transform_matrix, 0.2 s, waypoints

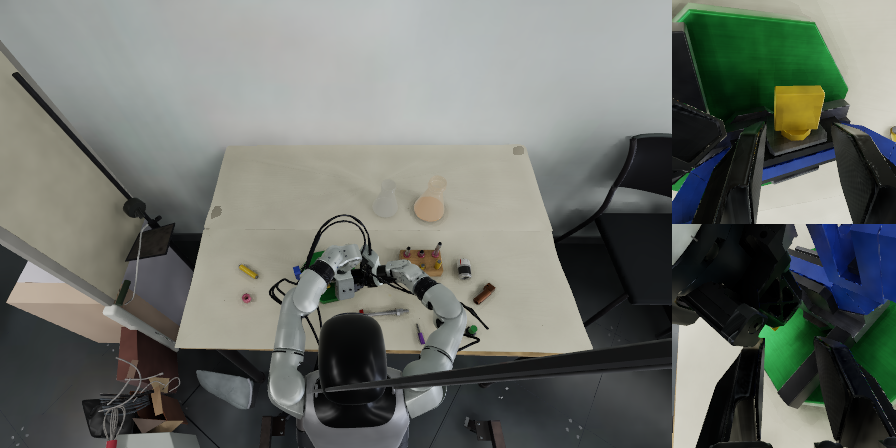R 331 2 73, 10 90 -42, 81 -32 -49, 27. L 332 61 67, 3 43 -90, -32 86 40, 36. Camera -96 17 1053, 53 1 -85, -3 -100 -3
right matrix: 0.576 0.811 0.103 0.331 0.289 -0.320 0.902 0.002 0.765 -0.490 -0.418 0.073; gripper: 0.027
left matrix: -0.946 -0.322 0.025 0.332 -0.281 0.859 0.429 0.061 -0.160 0.398 -0.903 0.067; gripper: 0.036

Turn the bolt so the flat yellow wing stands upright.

right matrix: 0.577 0.809 0.109 0.332 0.293 -0.330 0.897 -0.001 0.762 -0.486 -0.428 0.071; gripper: 0.028
left matrix: -0.952 -0.307 0.024 0.331 -0.266 0.860 0.435 0.060 -0.154 0.408 -0.900 0.066
